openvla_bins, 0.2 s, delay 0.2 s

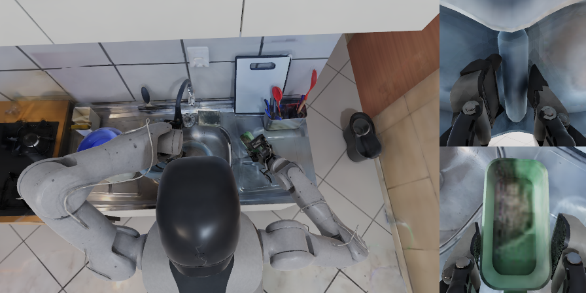R 152 -3 1184, -50 -47 73, 80 -58 17, 65. L -174 42 1017, -4 24 97, 99 12 1, 22. Camera 1237, 0 -31 -95

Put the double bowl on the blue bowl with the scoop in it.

102 120 110 127 121 108 53 101 113 113 129 129 131 0
